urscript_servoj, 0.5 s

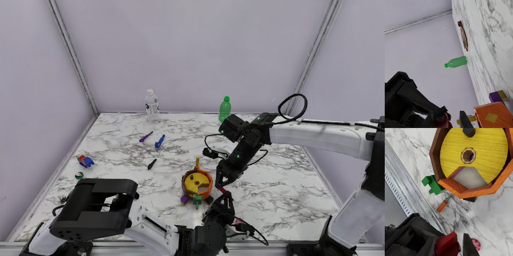R joints 47 96 73 -56 -29 4, 173 -95 135, -22 46 -86, 67 -57 -48, 24. L joints -92 132 70 54 -64 98, 139 -113 109, 89 -45 -6, 8 27 -96, 28. Camera -174 1 659, 77 -1 -64, 0 -100 1
servoj([0.8220, 1.6681, 1.2799, -0.9791, -0.5003, 0.0621]) # right
rq_move(190) # right
servoj([-1.6004, 2.3011, 1.2145, 0.9402, -1.1238, 1.7049]) # left
rq_move(180) # left

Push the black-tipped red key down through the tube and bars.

servoj([0.8220, 1.6681, 1.2799, -0.9837, -0.5101, 0.0621]) # right
rq_move(218) # right
servoj([-1.5998, 2.2989, 1.2372, 0.9232, -1.1208, 1.7060]) # left
